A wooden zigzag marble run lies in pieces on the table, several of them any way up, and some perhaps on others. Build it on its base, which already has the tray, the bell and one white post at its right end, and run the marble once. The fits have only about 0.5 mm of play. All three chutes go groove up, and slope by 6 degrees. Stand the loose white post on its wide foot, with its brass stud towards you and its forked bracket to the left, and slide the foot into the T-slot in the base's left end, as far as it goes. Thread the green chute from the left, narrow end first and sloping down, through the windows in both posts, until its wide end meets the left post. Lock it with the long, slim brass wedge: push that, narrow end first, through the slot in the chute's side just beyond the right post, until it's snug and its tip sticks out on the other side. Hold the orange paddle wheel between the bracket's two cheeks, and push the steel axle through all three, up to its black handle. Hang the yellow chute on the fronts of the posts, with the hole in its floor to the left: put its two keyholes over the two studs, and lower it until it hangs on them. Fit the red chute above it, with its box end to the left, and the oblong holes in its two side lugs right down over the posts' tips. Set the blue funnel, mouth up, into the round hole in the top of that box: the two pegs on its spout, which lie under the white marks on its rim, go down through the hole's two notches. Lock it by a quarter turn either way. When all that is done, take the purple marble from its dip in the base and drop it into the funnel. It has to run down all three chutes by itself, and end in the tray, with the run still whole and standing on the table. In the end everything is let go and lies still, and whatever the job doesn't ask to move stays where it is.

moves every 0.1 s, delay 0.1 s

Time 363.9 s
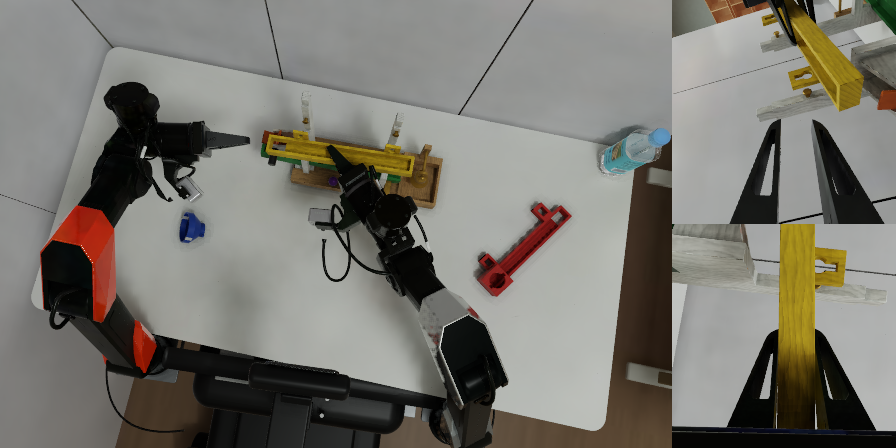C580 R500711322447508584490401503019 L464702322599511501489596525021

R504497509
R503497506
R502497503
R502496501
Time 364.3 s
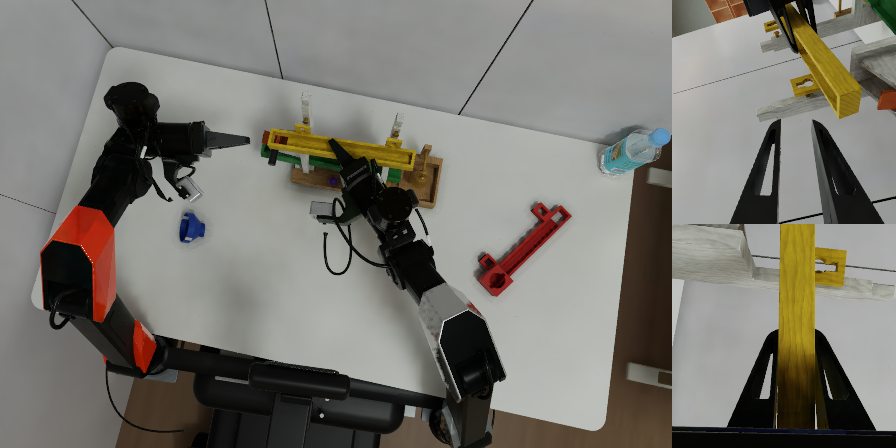C580 R500711324447508584490401503019 L464702322599511501489596525021

R502496501
R502496500
R502496500
R501497501
R501498500
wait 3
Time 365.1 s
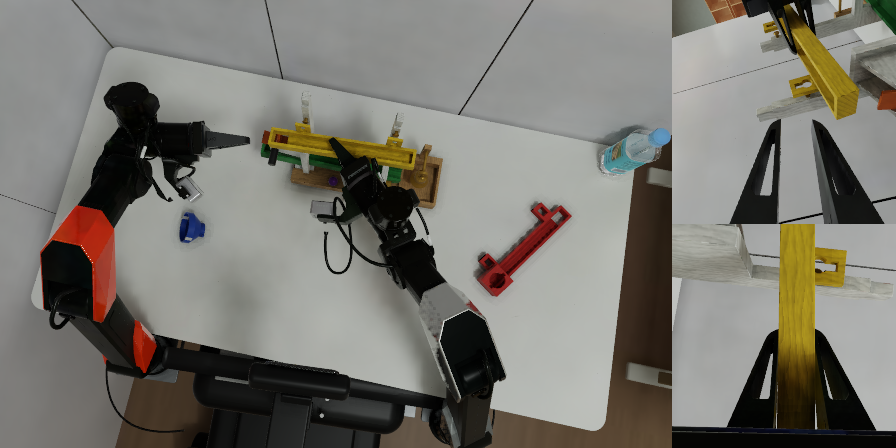C580 R501710325447507584490401502019 L464702322599511501489596525021

hold
R501499503
R501499505501499500490
R502500506
R501503506
R501504505
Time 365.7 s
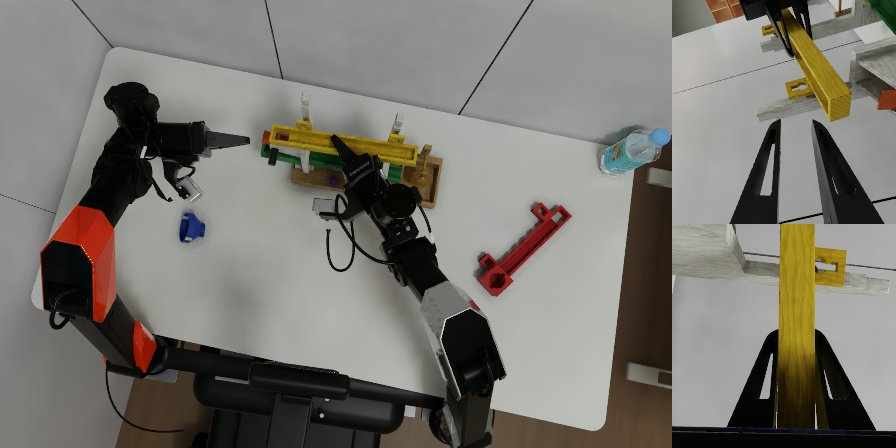C580 R501709326446506584490400501019 L464702322599511501489596525021

R501504504
R501500503499500501490
R500496502
R502497501
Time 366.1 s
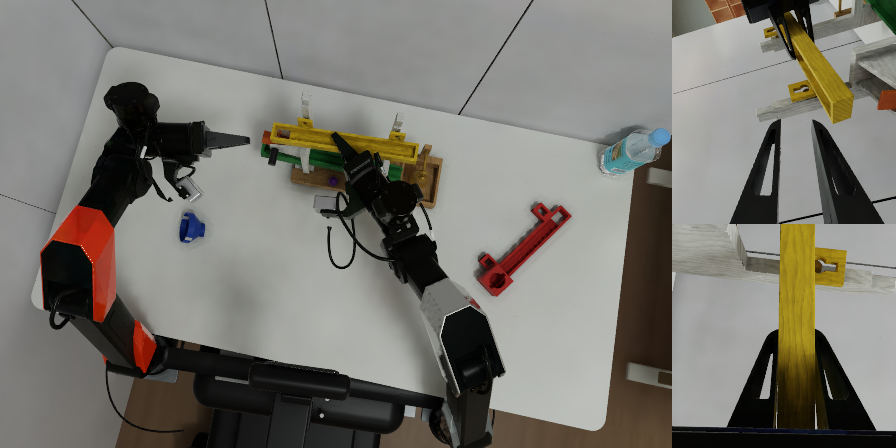C580 R502710327446507584490401502019 L464702322599511501489596525021

R504499501
R505503501
R505506502
R503507503
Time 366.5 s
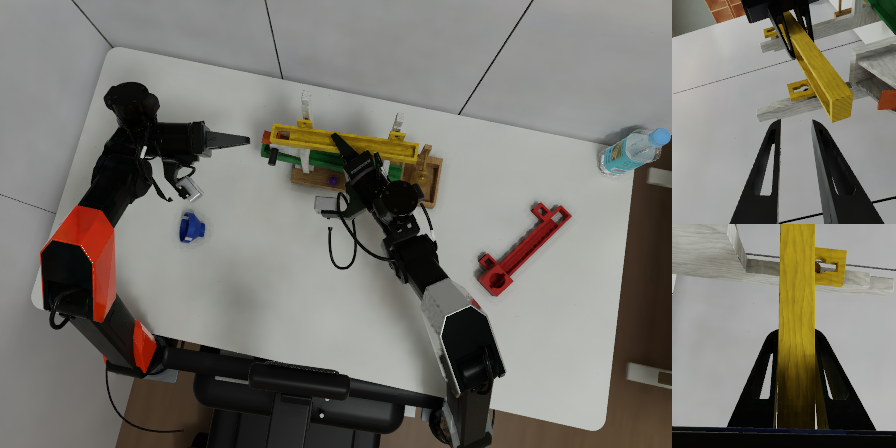C580 R501710327445506583491400501019 L464702322599511501489596525021

R500508503
R498506503499501499490
R497504503
R498500503498501499490
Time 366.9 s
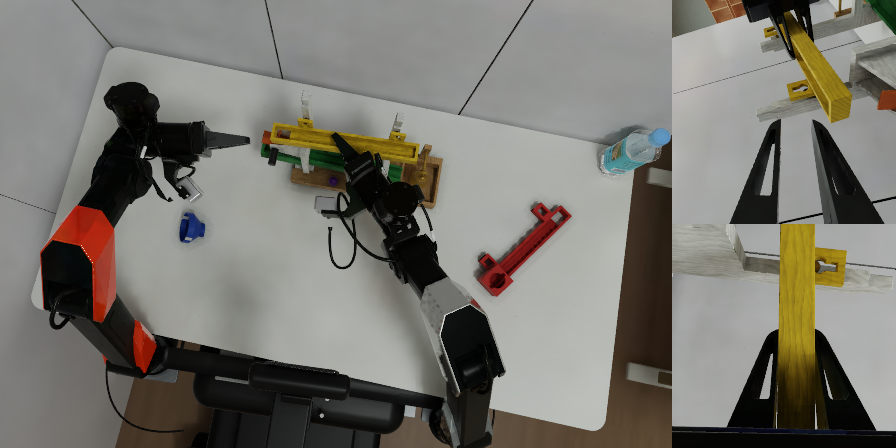C580 R502710327446506584491400501019 L464702322599511501489596525021

R499498503
R502498502
R504498501
R505501501
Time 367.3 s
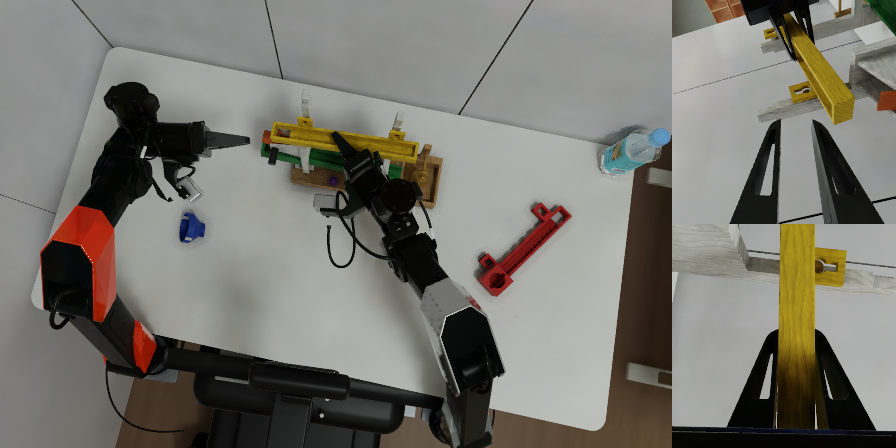C580 R502710327446508584490401503019 L464702322599511501489596525021

R505504502
R504506503500501501490
R502508504
R500506504
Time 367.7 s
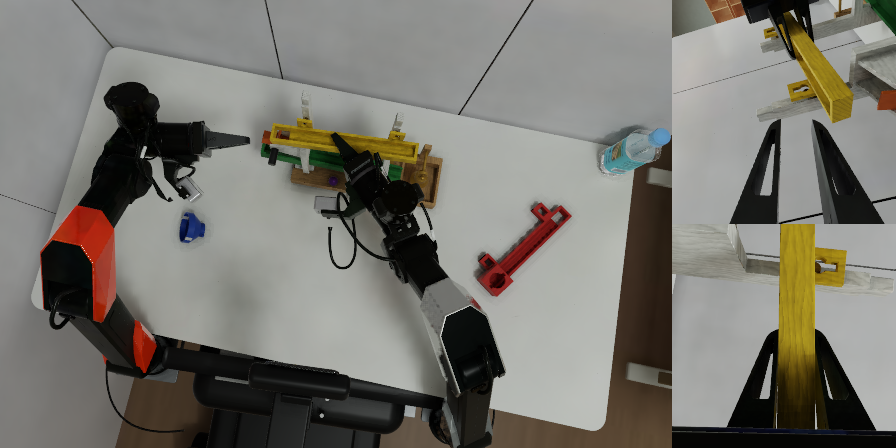C580 R501710327445506583491400501019 L464702322599511501489596525021

R499505505
R499503504
R499500503
R501500503
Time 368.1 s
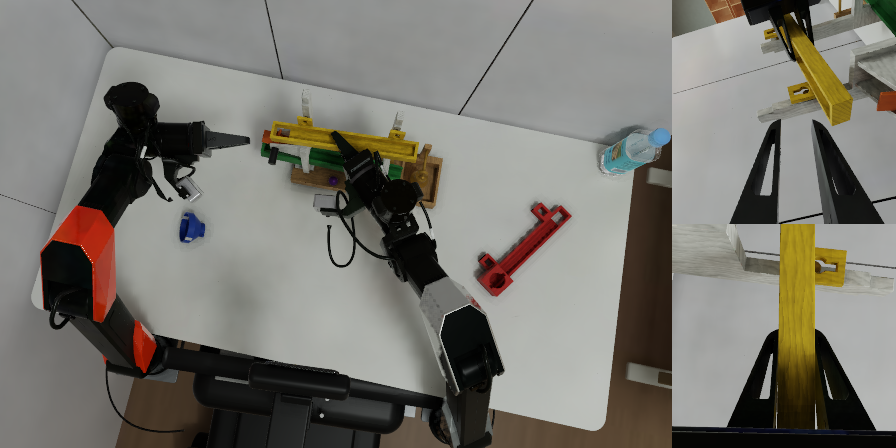C580 R501710328446507584490400501019 L464702322599511501489596525021

R502499503
R503500504
R503501504
R502502504
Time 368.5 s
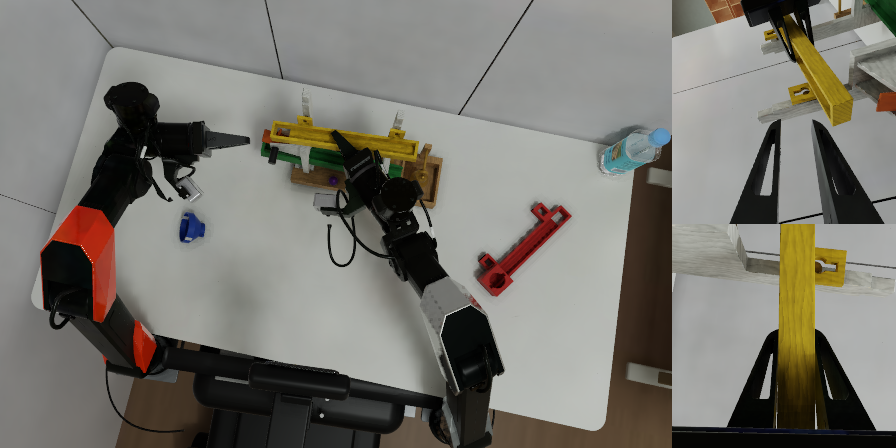C580 R501710328446507584490401502019 L464702322599511501489596525021

R501503504
R501503505
R500502505
R500502505
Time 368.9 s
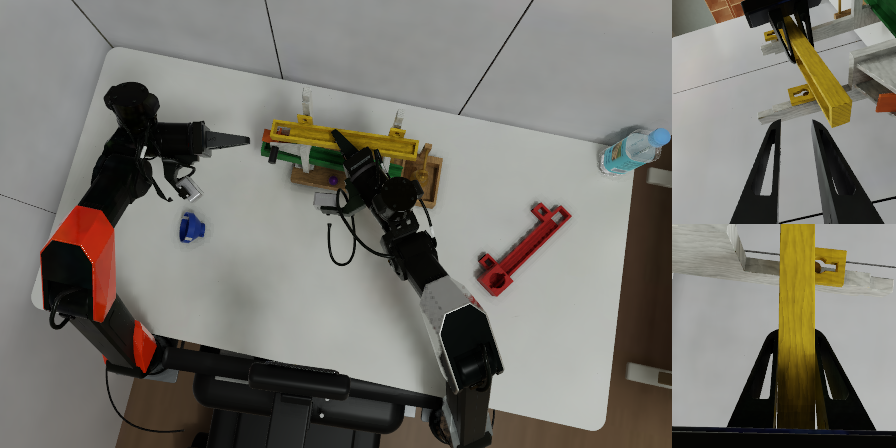C580 R501709329446506584490400501019 L464702322599511501489596525021

R500502503
R501503503
R501503502
R501503502
R501503503
R501503502
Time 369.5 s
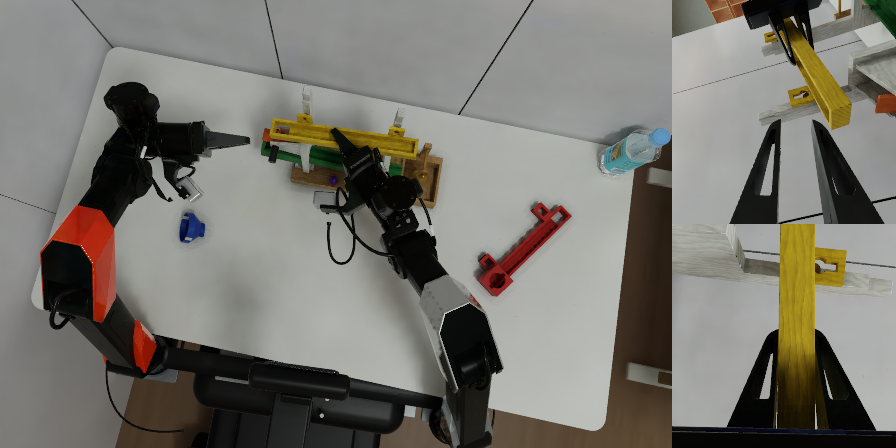C580 R501709329446506584490400501019 L464702322599511501489596525021

R500502502
R500502501
R500502501
R500502500
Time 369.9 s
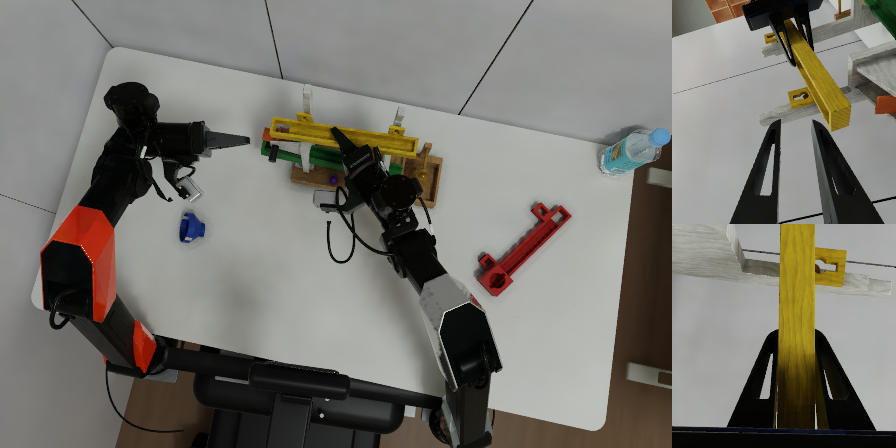C580 R501709329446506584490400501019 L464702322599511501489596525021

hold
R500502500
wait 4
R500502496
R499503492
R500505493
R501504497
R503502499500501501490
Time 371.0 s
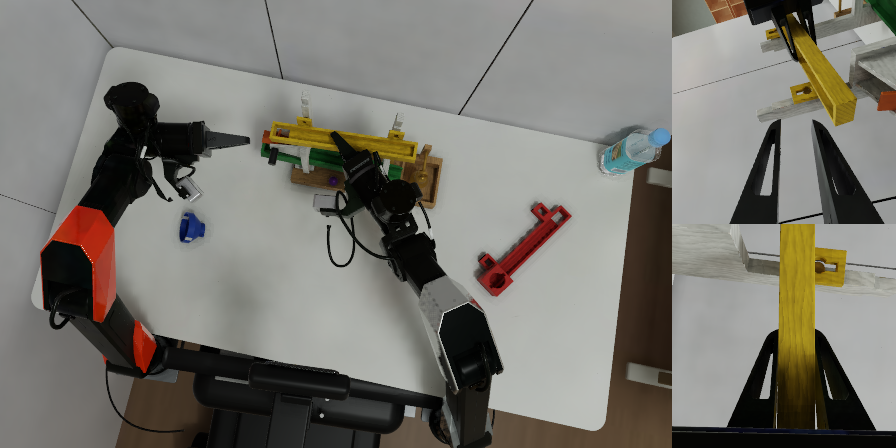C580 R501710328446505584491400500019 L464702322599511501489596525021

R506501499
R506498499
R506495500
R504494500
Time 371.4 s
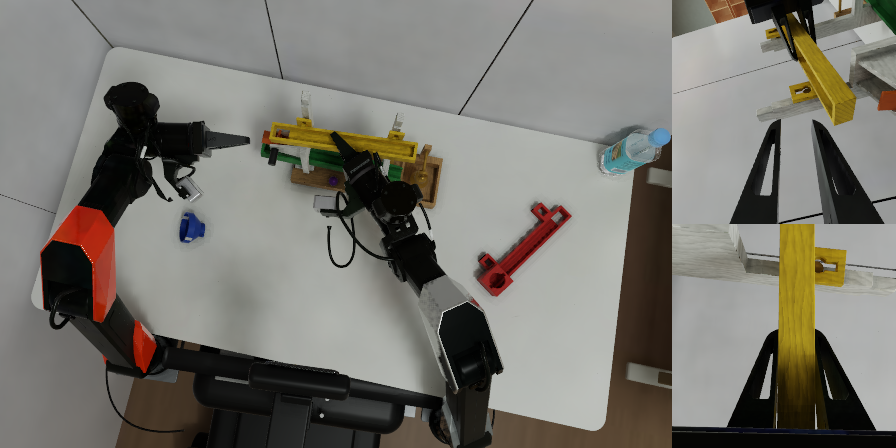C580 R501710327445505583491400500019 L464702322599511501489596525021

R502493501499501499490
R500495501
R499498501
R500501500
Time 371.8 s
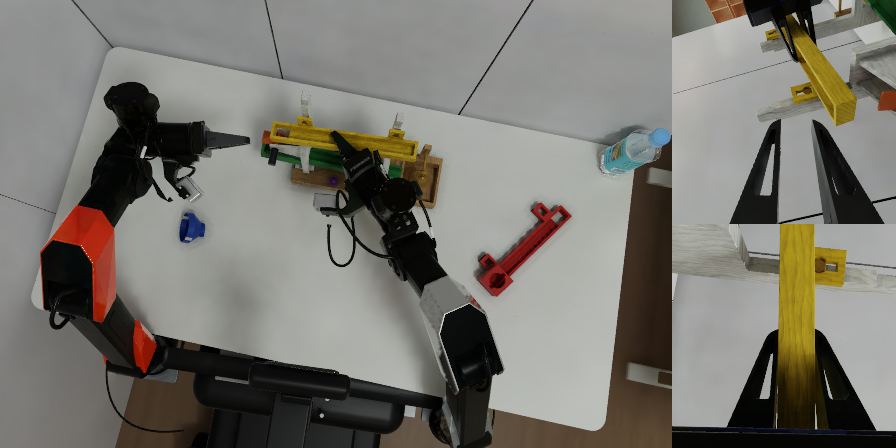C580 R501710328446507584490400502019 L464702322599511501489596525021

R501504499
R503502499
R505502499
R505499499
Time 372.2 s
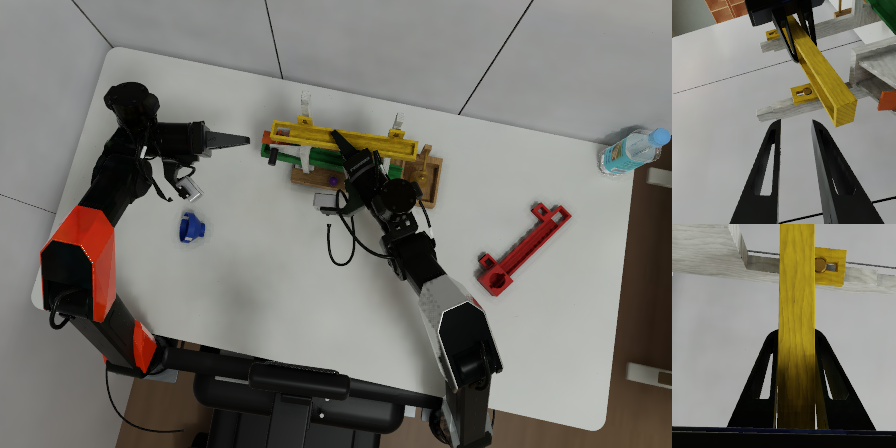C580 R501710328445505584490400500019 L464702322599511501489596525021

R506497499
R504495500499501501490
R502493500
R501494501
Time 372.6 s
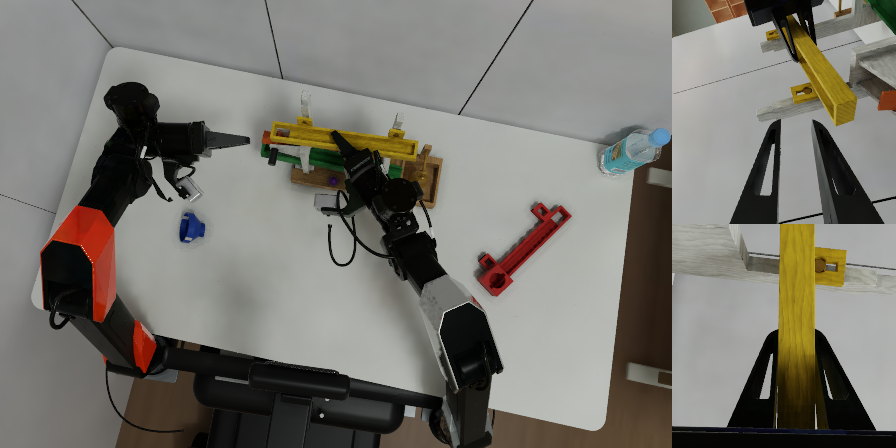C580 R501710328445506583490400501019 L464702322599511501489596525021

R500496501
R500499501
R500501500
R501501500
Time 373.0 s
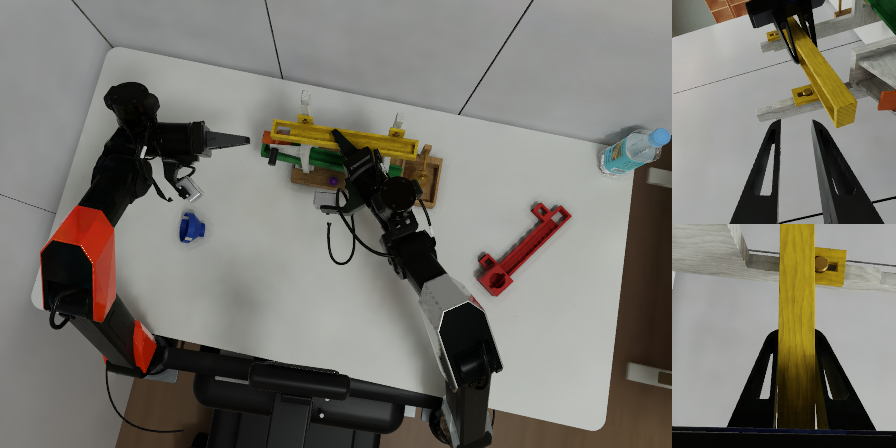C580 R502711329446506584491400502019 L464702322599511501489596525021

R502500499
R503497499500500499490
R503494500
R502491500
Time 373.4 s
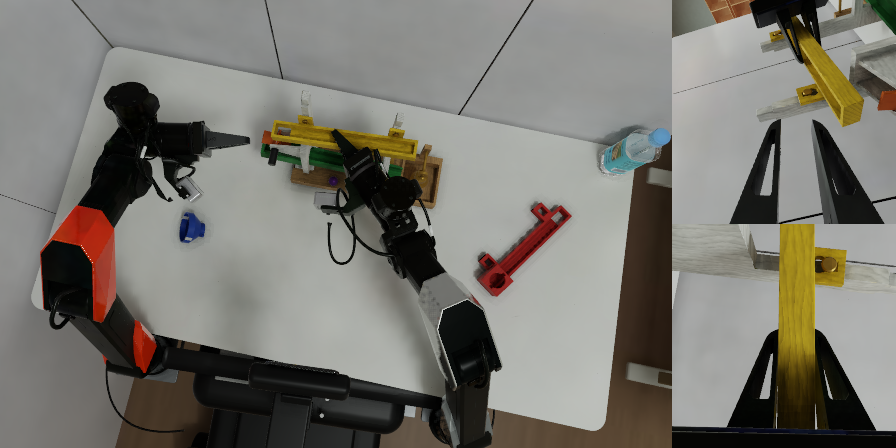C580 R502712329446508584489401503019 L464702322599511501489596525021

R501490501
R500490501
R500491502
R499492501
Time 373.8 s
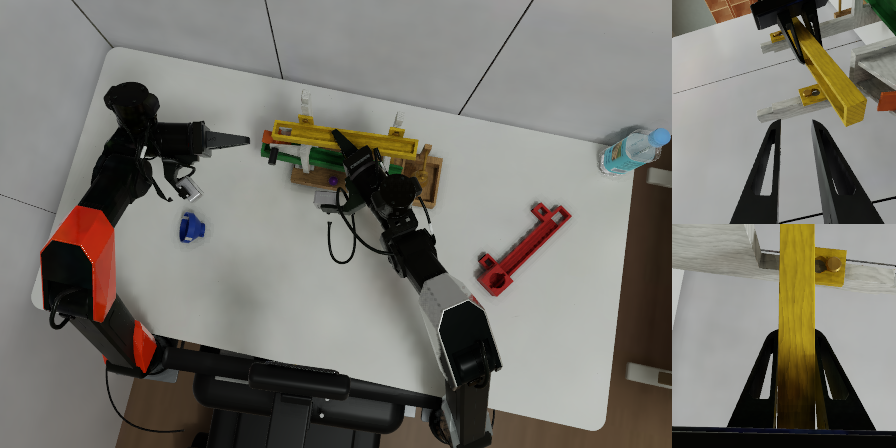C580 R502712330446509584489401504019 L464702322599511501489596525021

R499492500
R499491499
R499492499
R499492499
R500492499
R500492499
R499494500
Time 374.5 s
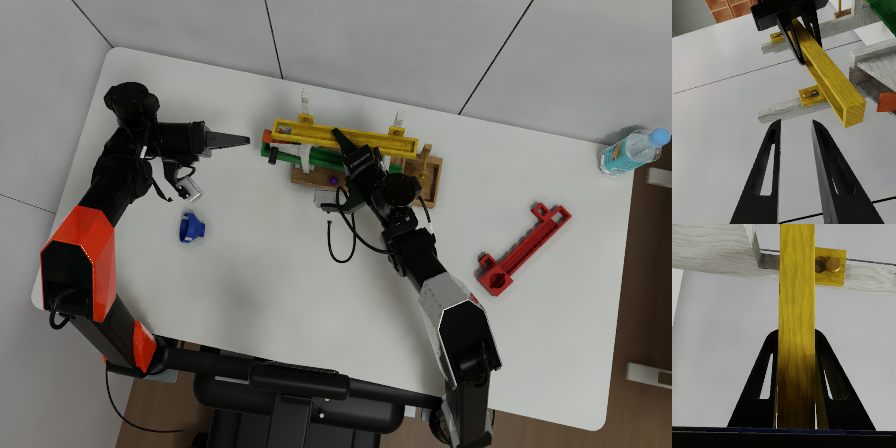C580 R502712330446509584489401504019 L464702322599511501489596525021

R500495500
R500495500
R500496500
R500497500
R500497500
R500497499
R500497500
R500497500
R500498500
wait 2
R500500499
R499502498501500499490
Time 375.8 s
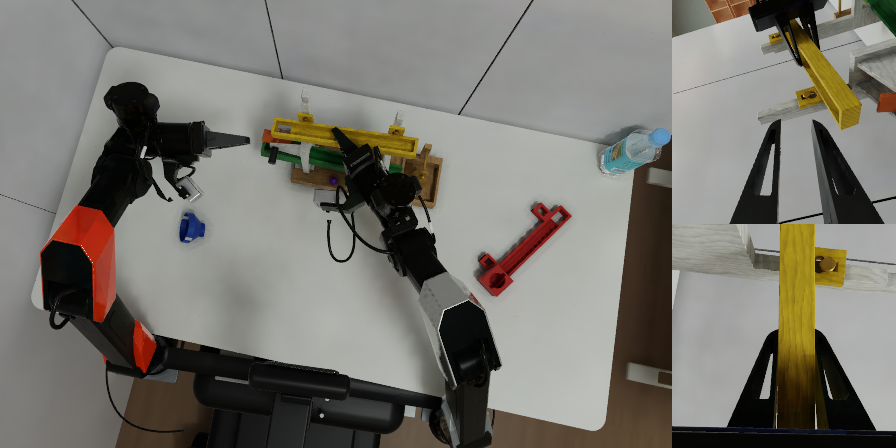C580 R502711330446508584490401503019 L464702322599511501489596525021

R497504498500500500490
R496505499498500501490
R498507499496501501490
R498508498496501500490
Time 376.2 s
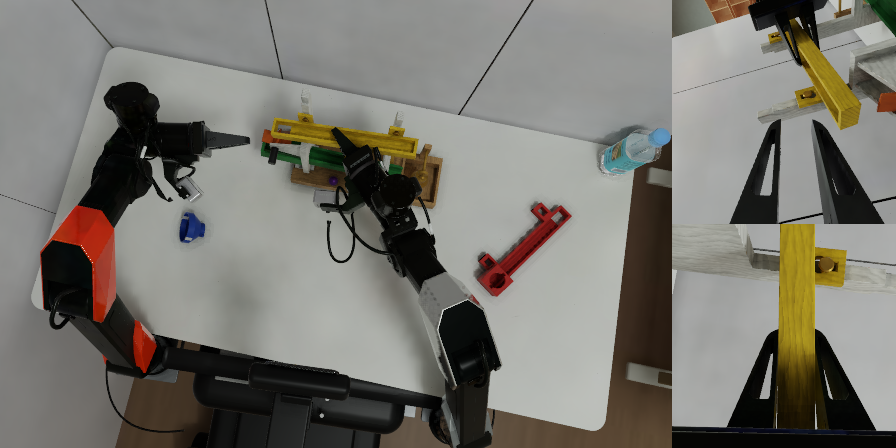C580 R502711330447508584490401503019 L464702322599511501489596525021

R501509498496500500490
R503511499
R504512500497500501490
R504516501497500501490
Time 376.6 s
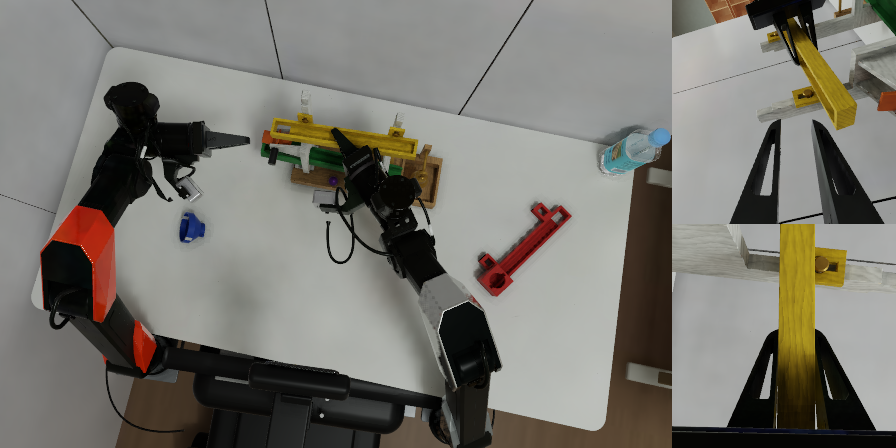C580 R502710329446506584492400502019 L464702322599511501489596525021

R501517501496500500490
R498517502495501500490
R497516502495501498490
R495516501495500496490
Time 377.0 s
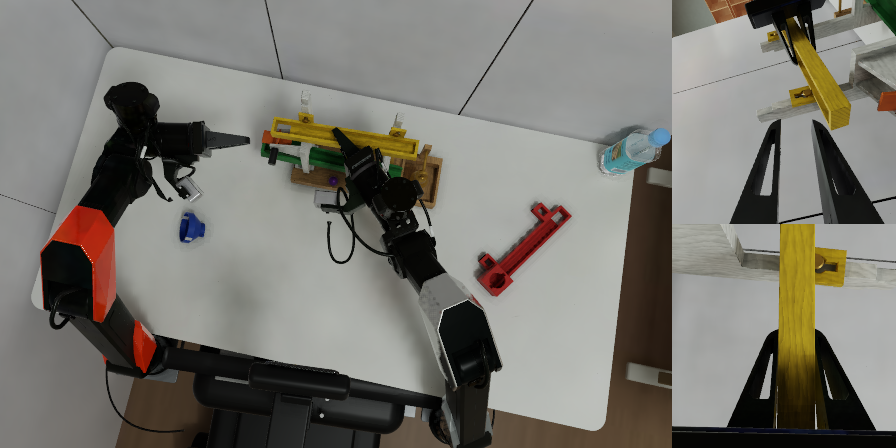C580 R502710329447505584493400501019 L464702322599511501489596525021

R497517500495500495490
R500517499495500495490
R502518499495500497490
R504517500496500499490
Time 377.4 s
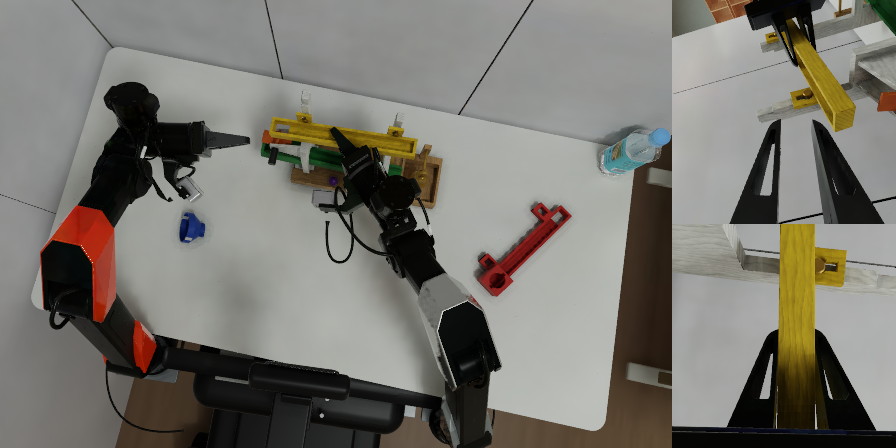C580 R501710329447506584490401501019 L464702322599511501489596525021

R503517500496500500490
R502517501496500500490
R501517501496500500490
R501518501495501499490
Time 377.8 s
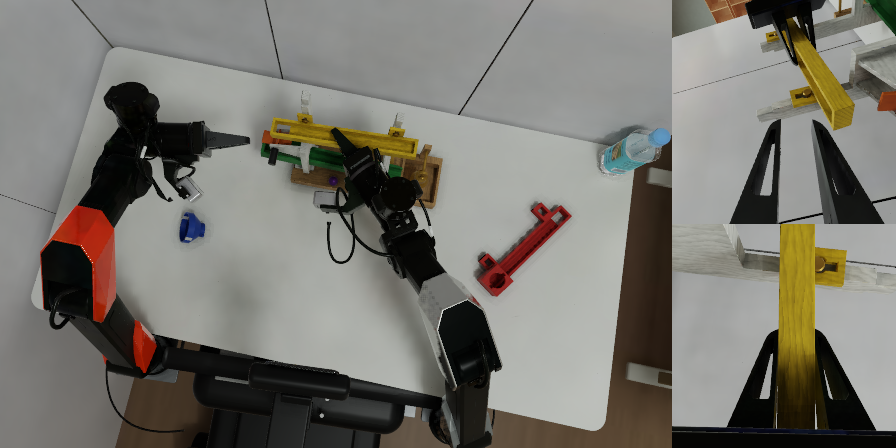C580 R501710329446504584491400499019 L464702322599511501489596525021

R501518501495501499490
R501517501495500499490
R501517501495500498490
R500516501495500498490
R500513501496500499490
